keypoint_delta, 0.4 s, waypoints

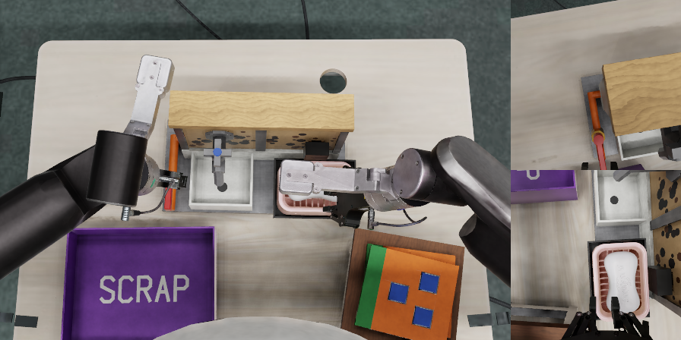R 117 948 194, -37 93 9, 8 -7 99, 18. L -150 961 234, 5 98 21, 99 -1 -17, 28. Camera 1092, 0 97 25, 100 0 0

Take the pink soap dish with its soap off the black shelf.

R486501504506502500502502492 L503500500498500501498500499
